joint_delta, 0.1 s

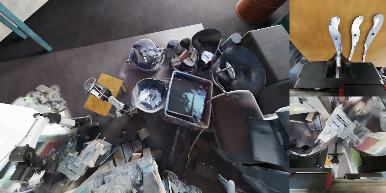R joints -10 86 111 -87 -4 -9, 276 -273 589, 48 -1 -88, -1 -100 0, 87. L joints -136 117 61 -23 -4 -5, -240 -16 218, -10 -19 -98, -77 64 -5, 11. Camera 221 358 1477, -26 7 -96, 24 97 1

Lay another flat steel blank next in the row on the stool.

R500500500500500500501 L493525489534526502489
